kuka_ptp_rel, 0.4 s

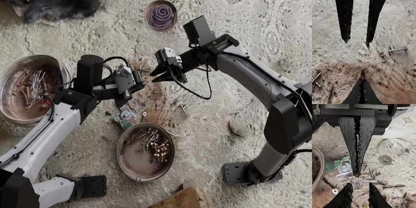R joints 25 113 85 -38 -65 -63, 326 10 164, -21 90 -39, 97 23 -1, 20. L joints -22 89 52 -11 42 35, 307 58 136, 19 -81 -55, -97 -25 2, 3. Camera 85 27 794, 24 -2 -97, -9 -100 0

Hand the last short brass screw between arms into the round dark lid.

R: PTP_REL {A1 -0.02, A2 -0.19, A3 -0.17, A4 0.61, A5 0.17, A6 0.32}
R: GRIP(20.2)
L: PTP_REL {A1 0.04, A2 0.20, A3 0.25, A4 -0.24, A5 0.08, A6 0.03}
L: GRIP(0.0)
